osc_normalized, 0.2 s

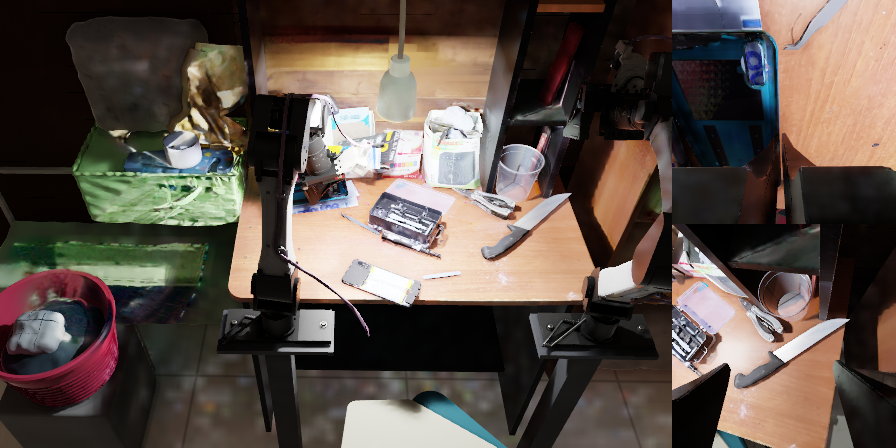R 281 -291 299, 80 28 -53, 22 -96 -17, 87. L 338 252 47, 1 -26 -97, -99 -14 2, 2. Camera -697 184 1033, 70 1 -72, 2 -100 0

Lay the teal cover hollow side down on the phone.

[0.001, 0.126, -0.051, 0.084, 0.013, 0.105, -1.00, -0.061, -0.038, 0.047, -0.138, 0.058, 0.048, 1.00]
